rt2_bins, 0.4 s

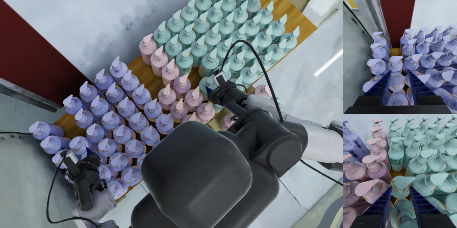R 224 -359 200, 72 -12 -68, -15 -99 2, 49. L 372 230 259, 76 -12 -64, -16 -99 0, 50. Camera 119 -17 1230, 12 -12 -99, -69 -72 0

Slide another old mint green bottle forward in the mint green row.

0 119 130 164 85 91 137 130 128 128 128 128 128 128 131
